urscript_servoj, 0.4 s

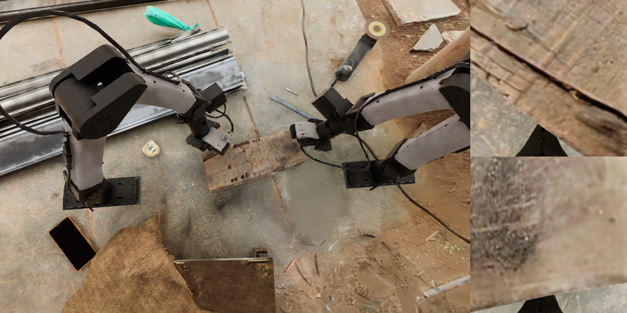R joints 43 97 23 -4 -22 -44, 122 -212 71, -11 40 -91, 99 1 -12, 0. L joints -55 124 63 -32 25 72, 130 100 63, -38 -22 -90, -77 61 18, 0. Camera -88 65 828, 24 -6 -97, -8 -100 4
servoj([0.7510, 1.6863, 0.4027, -0.0751, -0.3891, -0.7704]) # right
rq_move(255) # right
servoj([-0.9526, 2.1663, 1.1053, -0.5539, 0.4432, 1.2543]) # left
rq_move(255) # left

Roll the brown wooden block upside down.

servoj([0.7298, 1.7609, 0.5260, -0.1004, -0.4533, -0.8508]) # right
servoj([-1.0486, 2.0700, 0.9539, -0.4607, 0.5681, 1.1494]) # left
